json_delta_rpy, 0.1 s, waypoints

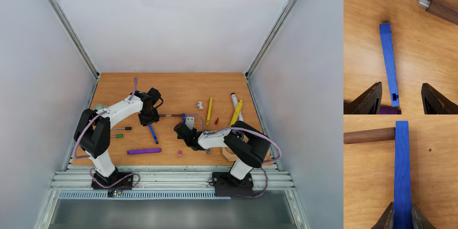R 285 -72 24, 70 10 -70, 0 -99 -14, 14. L 291 116 86, 4 -8 -100, 34 -94 9, 43. Camera -107 4 858, 51 0 -86, 0 -100 0

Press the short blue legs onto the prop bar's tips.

{"right": {"position": {"x": -0.6, "y": 0.9, "z": 0.6}, "rotation": {"roll": -0.3, "pitch": -0.2, "yaw": 0.3}, "grip": 0.01}, "left": {"position": {"x": -3.4, "y": 13.1, "z": -2.6}, "rotation": {"roll": 4.1, "pitch": 2.0, "yaw": 4.8}}}
